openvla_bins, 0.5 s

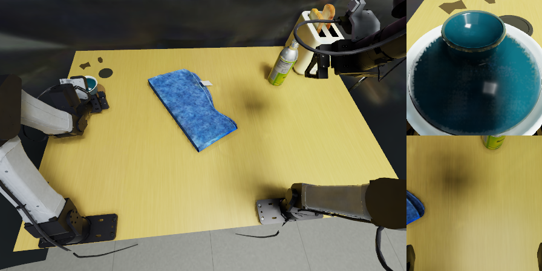R 301 -154 447, -9 0 100, 99 -7 9, 98. L -447 -154 737, -22 -54 81, 97 -18 15, 96. Camera 617, 5 -46 -89

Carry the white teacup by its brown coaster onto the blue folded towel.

128 128 128 128 128 128 255 127 123 131 127 128 129 219
